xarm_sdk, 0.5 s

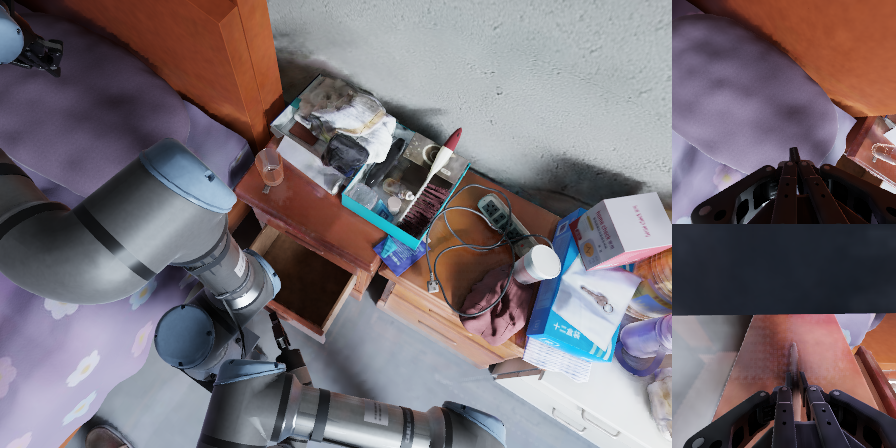R 153 281 -271, 56 83 -5, 3 4 100, 13. L 272 806 362, 20 11 -97, 58 -81 3, 0. Camera 65 1 1072, 31 20 -93, 54 -84 0
right.set_servo_cartesian([153.2, 280.7, -271.0, 92.9, 0.0, 145.9])
right.set_gripper_position(128)
left.set_servo_cartesian([271.8, 805.9, 361.8, 178.2, -12.8, 36.1])
left.set_gripper_position(4)

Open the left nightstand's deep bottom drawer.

right.set_servo_cartesian([133.5, 280.5, -271.0, 92.9, -0.1, 145.9])
right.set_gripper_position(2)
left.set_servo_cartesian([271.8, 805.8, 361.9, 178.2, -12.8, 36.2])
left.set_gripper_position(0)
